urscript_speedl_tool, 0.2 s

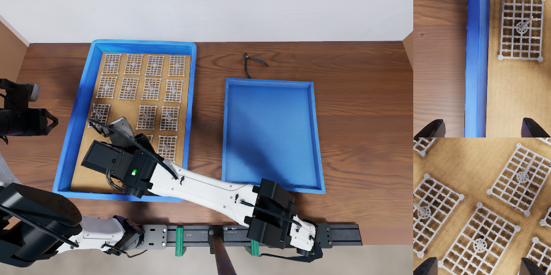R -214 607 199, -32 72 61, 88 -1 47, 43. L -447 568 251, 2 90 43, 100 -2 -2, 43. Camera 794, 0 94 34, 100 0 0

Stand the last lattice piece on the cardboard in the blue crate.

speedl(in_tool([0.002, 0.000, 0.003, 0.01, 0.01, 0.00]), a=5) # right
rq_move(133) # right
speedl(in_tool([0.000, 0.000, 0.000, 0.00, 0.00, 0.00]), a=5) # left
rq_move(132) # left
